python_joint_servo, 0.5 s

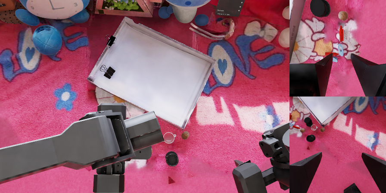R joints -24 49 45 -63 0 16, 140 -260 138, 28 25 -92, 44 -89 -11, 86. L joints -2 113 84 -62 0 19, 138 47 60, 0 1 -100, -100 -5 0, 39. Camera 111 -28 698, 24 2 -97, 6 -100 0
right.servo_j([-0.413, 0.853, 0.777, -1.103, -0.007, 0.278])
right.gripper.move(0.086)
left.servo_j([-0.043, 1.967, 1.467, -1.078, -0.006, 0.334])
left.gripper.move(0.039)

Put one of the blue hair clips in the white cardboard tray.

left.servo_j([-0.042, 1.989, 1.402, -0.984, -0.006, 0.289])
